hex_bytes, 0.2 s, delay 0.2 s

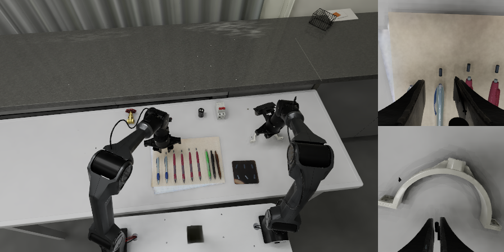R 319 889 491, 0 100 2, 94 -1 35, 2. L -123 891 429, 0 100 2, 100 -1 8, 29. Camera 942, -2 85 52, 100 2 0

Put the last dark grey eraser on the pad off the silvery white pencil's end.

8446847FD7F880C83DFFF7D67817AE7F58227F5B21
